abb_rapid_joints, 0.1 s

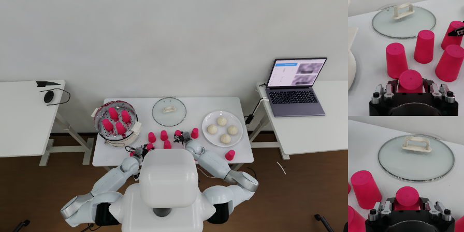R joints -37 50 -25 99 59 -30 26, 557 -88 64, 68 30 -67, 40 -92 0, 47. L joints 58 -45 11 -113 -49 32 -23, 461 114 63, 67 -32 -67, -44 -90 0, 47. Camera -93 -48 1414, 51 -1 -86, -3 -100 -1
T_ROB_R: MoveAbsJ [-36.7,50.0,-24.5,98.8,59.3,-30.0,26.2], vmax, fine, tool0;
T_ROB_R: g_MoveTo 47.4;
T_ROB_L: MoveAbsJ [58.1,-45.4,11.0,-112.8,-48.6,32.4,-22.9], vmax, fine, tool0;
T_ROB_L: g_MoveTo 47.3;

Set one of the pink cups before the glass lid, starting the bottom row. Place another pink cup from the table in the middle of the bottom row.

T_ROB_R: MoveAbsJ [-36.6,49.8,-24.1,99.7,60.1,-30.9,26.8], vmax, fine, tool0;
T_ROB_R: g_MoveTo 36.9;
T_ROB_L: MoveAbsJ [58.1,-45.3,10.6,-113.9,-49.1,33.4,-23.5], vmax, fine, tool0;
T_ROB_L: g_MoveTo 37.3;
